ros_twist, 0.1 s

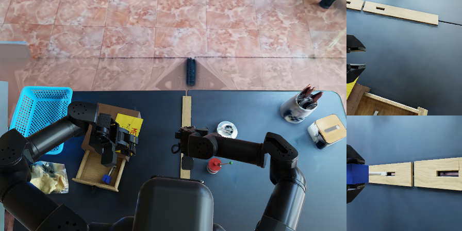R 474 -40 93, 53 3 -85, -5 100 0, 26. L 342 194 148, -17 -38 -91, -17 92 -35, 19. Camera 40 -1 1257, 40 2 -92, 8 -100 1

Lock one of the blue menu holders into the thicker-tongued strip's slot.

right_twist: {linear: {x: 0.007, y: -0.007, z: -0.001}, angular: {x: 0.00, y: 0.00, z: 0.00}}
right_gripper: {position: 0.000}
left_twist: {linear: {x: -0.022, y: 0.032, z: 0.004}, angular: {x: 0.11, y: -0.10, z: -0.15}}
left_gripper: {position: 0.020}
